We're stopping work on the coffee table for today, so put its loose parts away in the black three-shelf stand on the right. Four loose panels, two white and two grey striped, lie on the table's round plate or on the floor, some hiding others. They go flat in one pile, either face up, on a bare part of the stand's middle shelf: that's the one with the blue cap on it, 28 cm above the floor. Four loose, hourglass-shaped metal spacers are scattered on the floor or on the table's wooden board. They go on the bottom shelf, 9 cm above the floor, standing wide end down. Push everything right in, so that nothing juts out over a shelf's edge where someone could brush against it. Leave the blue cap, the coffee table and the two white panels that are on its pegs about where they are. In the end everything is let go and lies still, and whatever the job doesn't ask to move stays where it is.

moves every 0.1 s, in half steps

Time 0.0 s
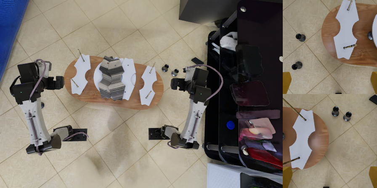C575 R582729324498587549600501502094 L408729320501587549600499500094

R503514508504500501500
R509528517506498501500
R515554532510498503500
R522568541514498502500
R528598551513498504500
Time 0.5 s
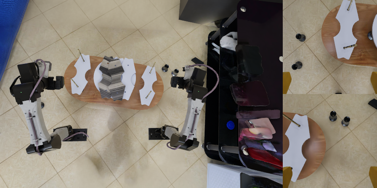C575 R586741332499584554600501501094 L408729320501587549600499500094

R531622558511498506500
R532632556513498506490
R530634552513496506490
R527634545515496508490
R526632543517496508494
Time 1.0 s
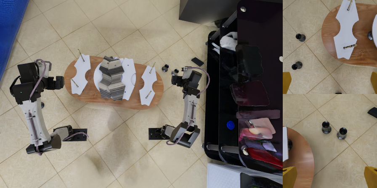C575 R594768346501575566600500499081 L408729320501587549600499500094

R526636537517496508491
R523640533517496508493
R522642527518498510490
R521642521518500512493
R519644517520500509494
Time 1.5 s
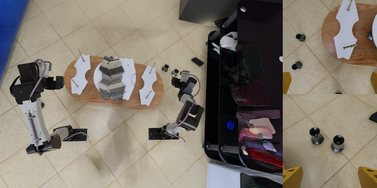C575 R602797355502561579600500497066 L408729320501587549600499500094

R518646515522500509500
R517632522524500509500
R518616530527500506500
R507590537527498506500
R503570546527496504500
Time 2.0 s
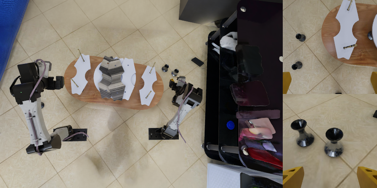C575 R606823361504544590600500496064 L408729320501587549600499500094

R504538538521498503500
R506518529516500502500
R505500523512500500500
R505494520508500501500
R502494514506498501500
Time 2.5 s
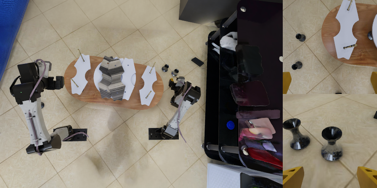C575 R607828363505538592600500495064 L408729320501587549600499500094

R502492514506498501500
R502492514506498501500
R502492514506498501500
R502494514506498501500
R502494514506498501500
R499496510
R497496508
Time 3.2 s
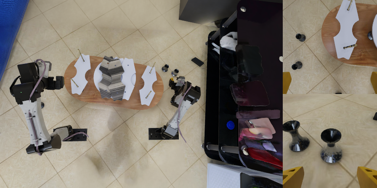C575 R607828364505537593600500494064 L408729320501587549600499500094

R497496508
R497496507
R499498504
R499498504
R497498505
R497498505
R499496506
R499498504
R499498504
R497498505
R497498505
R499508522
R500518538500498502500
R499532561
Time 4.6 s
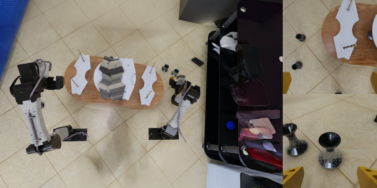C575 R608829369504536593600501495064 L408729320501587549600499500094

R499540575
R501542577
R504540572
R506532554500502500500
R506526540
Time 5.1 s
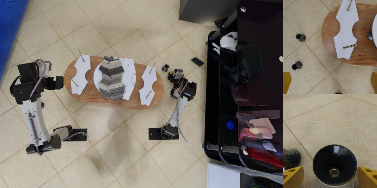C575 R607837383502536593600502498064 L408729320501587549600499500094

R507512521
R505502509500504498500
R505498503500504498460
R503498504500504498460
R503498504500504498460
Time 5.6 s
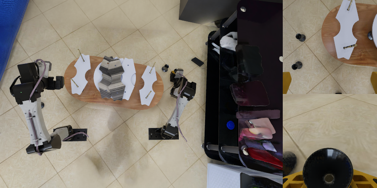C575 R608838384502535594600501497026 L408729320501587549600499500094

R502502502500504498473
R500504502498502498476
R502504500498502498476
R502504500498502498476
hold
R502504500
R500504500
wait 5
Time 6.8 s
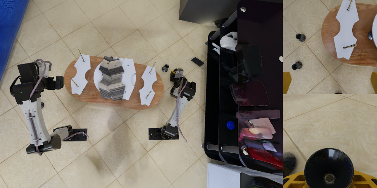C575 R608837384503535594600501496024 L408729320501587549600499500094

hold
hold
hold
R500476500500502500490
R498450500500504502490
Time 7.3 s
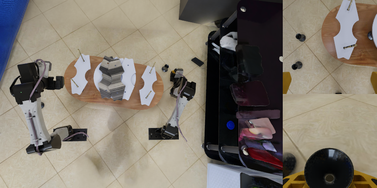C575 R608837384504537593600501495024 L408729320501587549600499500094

R512438498498520502490
R527424502502534502490
R558410508508550499490
R582404506510560499490
R612398504512570498490
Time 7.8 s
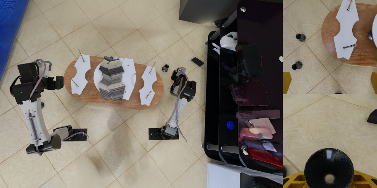C575 R614831383526543587596499472024 L408729320501587549600499500094

R630390501516574498490
R633390497518576495490
R633386497521574493490
R636384488521576493490
R637384480521576493490
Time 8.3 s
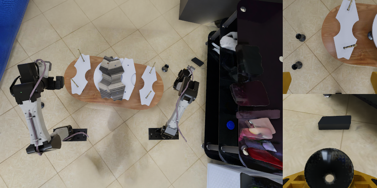C575 R634823380560546565575495434024 L408729320501587549600499500094

R634382476523576491490
R632380475527576488490
R624406466523576489490
R619432458517576489490
R612440461518570487490
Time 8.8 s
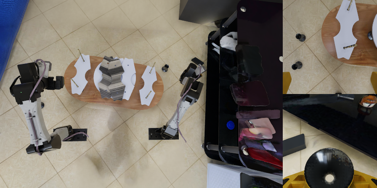C575 R654814375584543532540491409024 L408729320501587549600499500094

R602450467520566487490
R596480480515546490490
R594496494513528494490
R599506500511514494490
R602510503510508497490
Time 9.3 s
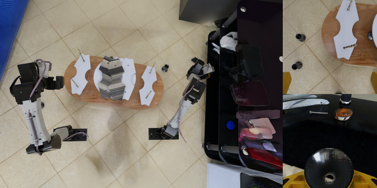C575 R672812373592538513517493402024 L408729320501587549600499500094

R598516506508504497490
R589522511506498499490
R567522513506496499490
R546526511504494499490
R523520505504498499540
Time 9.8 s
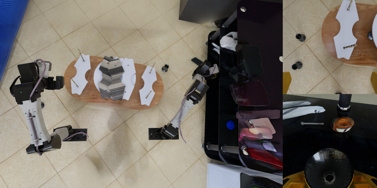C575 R685814375593536512514496401029 L408729320501587549600499500094

R508516501504502499540
R506514499504502499534
R508502501506502497507
R510494503508502497500
R510492503508502497500
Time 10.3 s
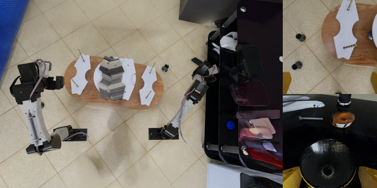C575 R685817374592537511514494401068 L408729320501587549600499500094

R510492503508502497500
R510492503508502497500
R512492502508502497500
R510492503508502497500
R508494503508502497500
R508494503508500497500
R508494503508500497500
R508496501506500497500
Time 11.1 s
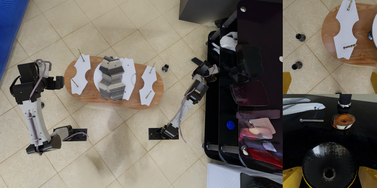C575 R685817375593536512514495401068 L408729320501587549600499500094

R508498499
R506500499
R506500499
R506500499
R506500499
R506500499
R508500499
R506500499
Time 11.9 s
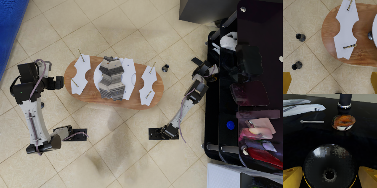C575 R685816375593535512514496401068 L408729320501587549600499500094

R506502499
R506502499
R484476498506504497500
R461450498511506494500
R438442489509506495500
R419416498513504494500
R419406510513490494500
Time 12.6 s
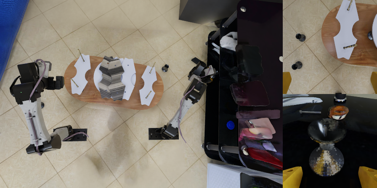C575 R674815372593536511513495401068 L408729320501587549600499500094

R425414513512480496500
R429440510506464501500
R423462515503448504500
R412478521499436506500
R401486529497430505500
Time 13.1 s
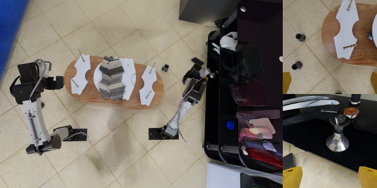C575 R659811371587536532535498406068 L408729320501587549600499500094

R392490534497426505500
R388492535499424504500
R386492533500422502500
R383492529502422502500
R378500524500422502500
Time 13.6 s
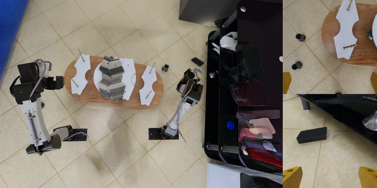C575 R640816372565540564570498429068 L408729320501587549600499500094

R371508519500420502500
R369514513500420502496
R366522507499420504500
R363524502501420504500
R362524498503420504500
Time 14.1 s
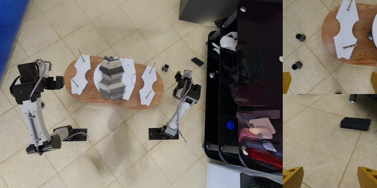C575 R619820373531540586594500466065 L408729320501587549600499500094

R362530494500420502500
R361532490500420502500
R377520502506424501500
R390510510512428500500
R411510513512436500500
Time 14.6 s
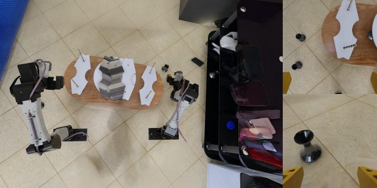C575 R600826373494540591600502506065 L408729320501587549600499500094

R426506517512444500500
R445502510510456501500
R458502504506466499500
R470498500504476499500
R480494501504482501500
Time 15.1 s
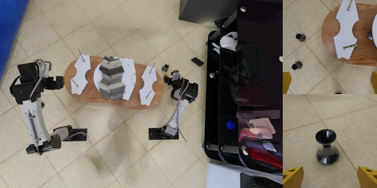C575 R594828375477538590597501524065 L408729320501587549600499500094

R484494500504488501500
R486494500504490501500
R488494500504490501500
R490494499504490501500
R488494500504490501500
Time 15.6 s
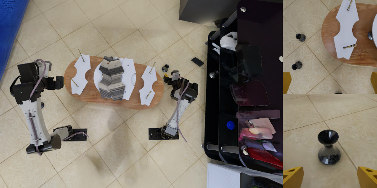C575 R593828375475537589597501526065 L408729320501587549600499500094

R488494500504492501500
R488494500504492501500
R490494499504492501500
R490494499504492501500
R490494499504492501500
R490494499504492501500
R486500518504494501500
R485508535503496504500
R478522558
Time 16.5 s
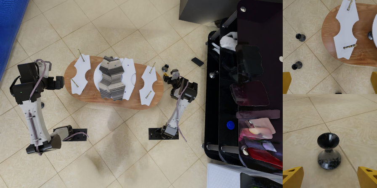C575 R592829378473535590596501528065 L408729320501587549600499500094

R470534569501496504500
R472540569
R479540562
R489528546
R493520535498504502500
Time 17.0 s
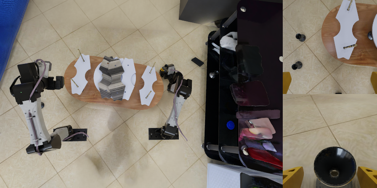C575 R586836390470534589595501532065 L408729320501587549600499500094

R503512518
R509510507498506498500
R508508501496506499460
R508506501496506499460
R506504501498504500460
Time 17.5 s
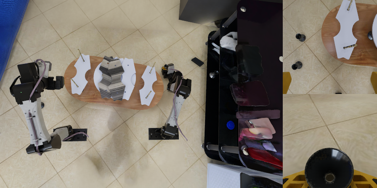C575 R587837392471535589595501531025 L408729320501587549600499500094

R504502501498504500474
R504502501498502500476
R504502501498504500476
R504502501498502500476
R504502501
R504502501
R502502502
R502502502
R504502499
R504502499
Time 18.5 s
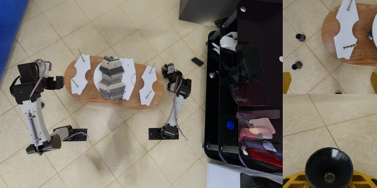C575 R587837392471535589595501531024 L408729320501587549600499500094

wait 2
R498472500500504502490
R494440501503504504490
R509422495503520504490
R522404497506534501490
R557400490506552499490
R588406479504564499490
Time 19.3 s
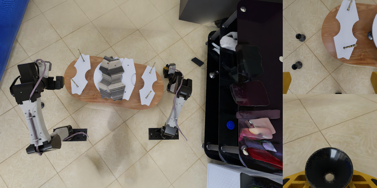C575 R588830389482537591598503519024 L408729320501587549600499500094

R608418464502572502490
R615424455504574501490
R625432445504576501490
R632436436502576500490
R631434430504576499490
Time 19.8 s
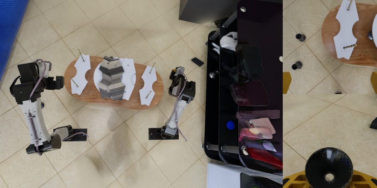C575 R608822379524542588596502472024 L408729320501587549600499500094

R629432427506576497490
R626434423506576497490
R625438417506576497490
R624436411508576497490
R622436407509576495490
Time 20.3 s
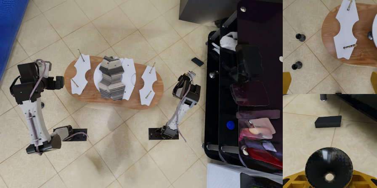C575 R630815366560543567575499434023 L408729320501587549600499500094

R623428413513576492490
R624420421517576489490
R620428424517576489490
R619432428516574488490
R608448436516570488490
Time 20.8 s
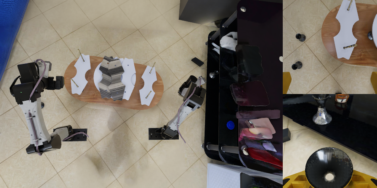C575 R649812352583542537543496410023 L408729320501587549600499500094

R597462445514566486490
R591478471510546488490
R587502485505526493490
R590512491502514498490
R592514497502508498490
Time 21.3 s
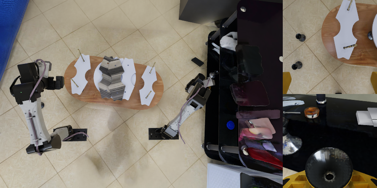C575 R670810348592537515516498401023 L408729320501587549600499500094

R588516505
R578522509
R558524510
R542518508502496498490
R521510503500500498540
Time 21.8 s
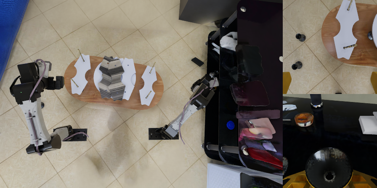C575 R682814350593535514515500401028 L408729320501587549600499500094

R505512493496504499540
R501510492496504501535
R503502492498504498508
R503496495
R503496495
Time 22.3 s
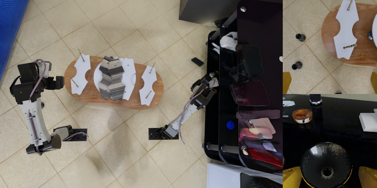C575 R682816349592536513515498401068 L408729320501587549600499500094

R503496495
R503496495
R503496495
R503496495
R504498497
hold
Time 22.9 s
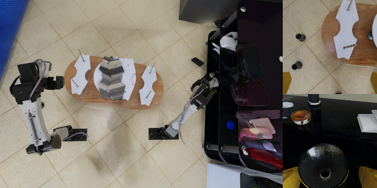C575 R682816349593535512513498401068 L408729320501587549600499500094

hold
hold
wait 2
L489514496504500499500
L476528491506500497500
L455558482510500497500
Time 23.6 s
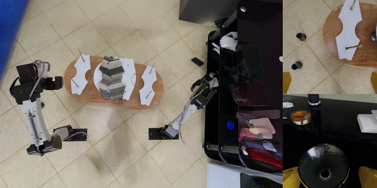C575 R683816349593535512513498401068 L404734321500586550600498503094

L442572478514502498500
L433592469516504498500
L431604468516506498500
L432612465518506497490
L437614467522508499490
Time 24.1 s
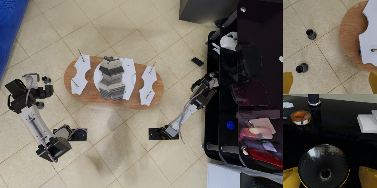C575 R683815349593535512513498401068 L384756315496581559599497511087

L440620462522508497490
L446626461521508495494
L450626459524508497491
L455628456524508497494
L463622451528506498491
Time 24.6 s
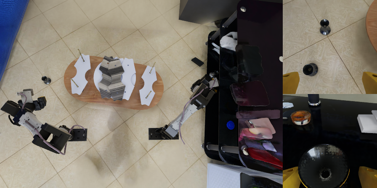C575 R683815349593535512513498401068 L367785305491572568598496517073

L466616448530506500494
L474616445533504501494
L478616447535502503500
L489608455535502505500
L495602462535500505500
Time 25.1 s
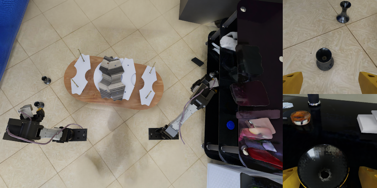C575 R683815349593535512513498401068 L356812291483559579597497524065

L491580481535502507500
L483564494535502507500
L487538510529506506500
L492520517523508505500
L498502516517506504500
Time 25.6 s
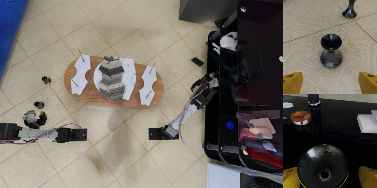C575 R683815349593535512513498401068 L353826290480546586597499524065

L502496512512504500500
L501492508510502499500
L501492508508502499500
L503494506506502497500
L505496505506502497500
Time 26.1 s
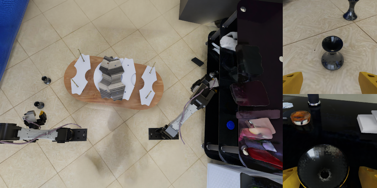C575 R683815349593535512513498401068 L352826290479544587597499524065

L505496505506504497500
L503496506506504497500
L503494506506504499500
L499492506506502501500
L499492506506502501500
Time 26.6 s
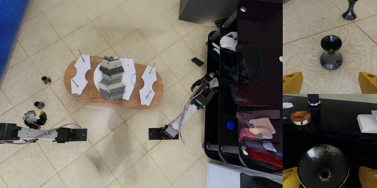C575 R683815349593535512513498401068 L353826290480544587597498524065

L501494506506504501500
L503496506506504499500
L503494506506504499500
L497508519504502499500
L490520532
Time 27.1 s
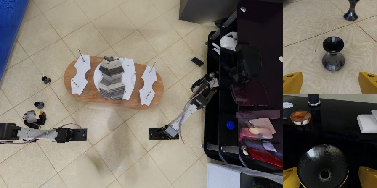C575 R683815349593535512513498401068 L352826290479544587597500524065

L492540556503502495500
L492552570503500490500
L492556570502498484500
L491554564501494482500
L489542546502494486500
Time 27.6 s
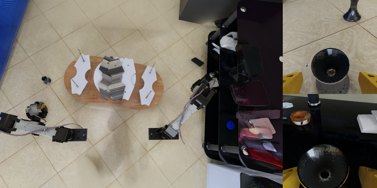C575 R683815349593535512513498401068 L349835305481542589598502520065

L491534534500494486500
L496518517501494490500
L499506510501496494500
L503504506501498496460
L505504505501500496460
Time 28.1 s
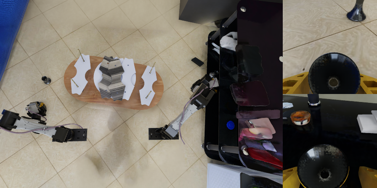C575 R683815349593535512513498401068 L348837307480542588597499523035

L507506505500502498460
L507506505500502498474
L507506505500502498476
L507506505500502498476
L507506505500502498476
L507506505
L507504505
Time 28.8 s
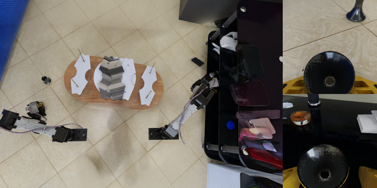C575 R683815349593535512513498401068 L349837308480542589597499523025

L505504503
L502504500
L502504500
L502504500
L502504500
L502504500
L502504500
L502504500
L502504500
L502504500
L502504500
L506478499496500499490
L510452501492502501490
L526414512484502498490
